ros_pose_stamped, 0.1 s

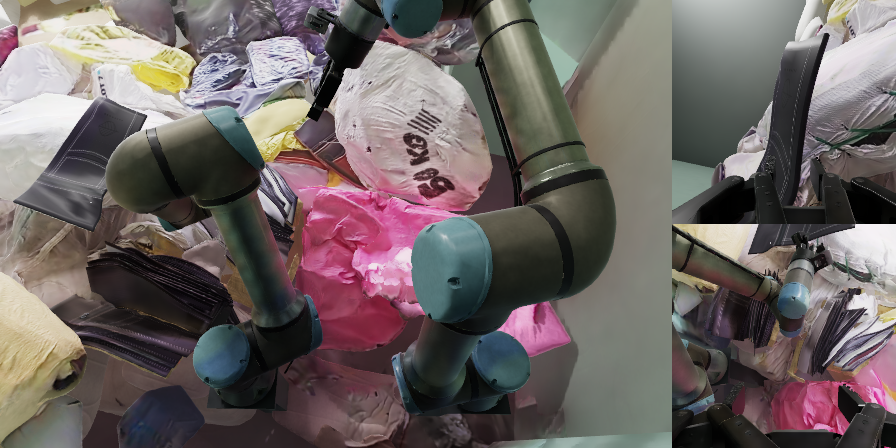R 443 96 573, -22 47 -85, 96 -7 -29, 87. L 500 595 340, 23 94 -24, 27 -30 -92, 36. Camera -159 32 1140, 50 2 -87, 2 -100 -1
right_pose: {position: {x: 0.4427, y: 0.0958, z: 0.5727}, orientation: {x: -0.729, y: -0.629, z: -0.074, w: 0.261}}
right_gripper: {position: 0.0874}
left_pose: {position: {x: 0.5003, y: 0.5954, z: 0.3397}, orientation: {x: -0.788, y: -0.038, z: -0.174, w: 0.590}}
left_gripper: {position: 0.0363}

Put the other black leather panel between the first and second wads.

right_pose: {position: {x: 0.4426, y: 0.0957, z: 0.5728}, orientation: {x: -0.729, y: -0.629, z: -0.075, w: 0.261}}
right_gripper: {position: 0.0876}
left_pose: {position: {x: 0.5005, y: 0.5983, z: 0.3390}, orientation: {x: -0.788, y: -0.037, z: -0.173, w: 0.590}}
left_gripper: {position: 0.0365}
